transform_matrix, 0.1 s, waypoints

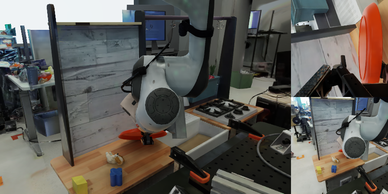R 585 64 122, 74 -41 -54, -47 27 -84, 50. Camera 47 459 454, 76 -57 -32, -60 -80 0
matrix: -0.491 -0.466 0.736 0.585 -0.871 0.272 -0.409 0.064 -0.009 -0.842 -0.539 0.122; gripper: 0.050

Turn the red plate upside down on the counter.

matrix: -0.495 -0.645 0.581 0.574 -0.869 0.369 -0.330 0.071 -0.002 -0.669 -0.744 0.040
